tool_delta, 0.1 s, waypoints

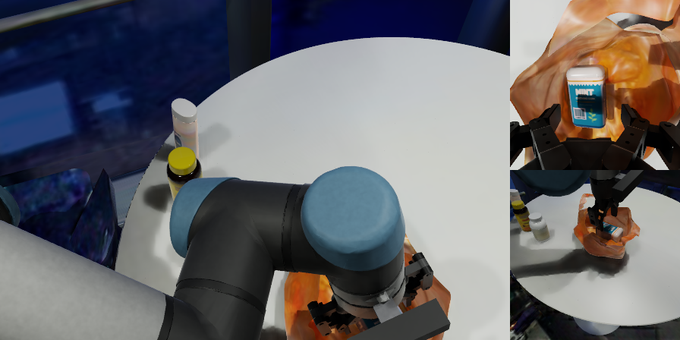R 144 643 235, 24 97 9, -91 26 -34, 71. Camera 730, 0 83 56, 100 0 0

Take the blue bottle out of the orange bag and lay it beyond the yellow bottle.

R501500512500500500501
